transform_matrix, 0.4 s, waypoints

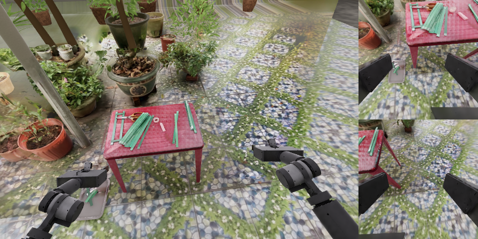R 613 -402 183, 72 -3 -69, -3 -100 0, 86. L 554 392 131, 72 0 -70, 1 -100 0, 86. Base. Head 0 45. Camera 151 -2 868, 70 0 -72, -2 -100 -2
right matrix: 0.694 -0.035 0.719 0.613 -0.023 -0.999 -0.026 -0.402 0.720 0.002 -0.694 0.183; gripper: 0.086
left matrix: 0.697 0.010 0.717 0.554 0.010 -1.000 0.004 0.392 0.717 0.004 -0.697 0.131; gripper: 0.086
base: 0.000 0.000 0.000
head: 0.000 0.781

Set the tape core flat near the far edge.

base: 0.020 -0.001 -0.035
